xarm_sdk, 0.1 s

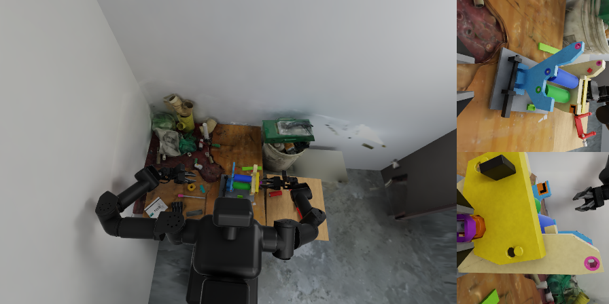R 394 -208 99, -2 97 -23, 98 -3 -21, 30. L 339 251 221, 15 -76 -63, -98 -20 0, 30. Camera -85 14 1424, 47 2 -88, 9 -100 2
right.set_servo_cartesian([393.7, -207.5, 98.6, -137.8, -71.6, 47.5])
right.set_gripper_position(237)
left.set_servo_cartesian([338.9, 251.0, 221.0, 179.9, -51.1, -78.5])
left.set_gripper_position(238)

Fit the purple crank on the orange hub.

right.set_servo_cartesian([392.0, -203.3, 96.7, -137.5, -71.5, 47.5])
right.set_gripper_position(106)
left.set_servo_cartesian([339.0, 251.1, 221.2, 180.0, -51.1, -78.6])
left.set_gripper_position(242)
